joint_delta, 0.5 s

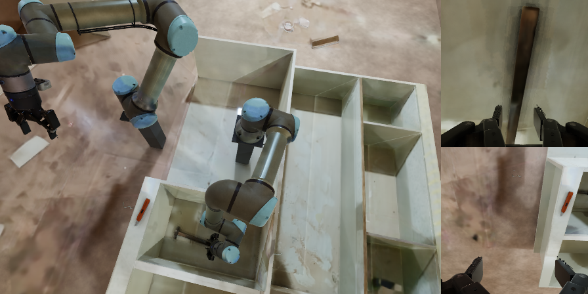R joints 44 -127 111 -96 -70 -42, 375 -370 881, 49 -1 -87, -1 100 -2, 87. L joints 78 -15 93 -171 -115 78, 588 203 114, -5 -41 -91, 100 -1 -5, 42. Camera 574 270 1586, -37 -8 -93, -21 98 0

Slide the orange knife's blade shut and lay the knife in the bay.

R500500500500500500501 L414347571571565197505
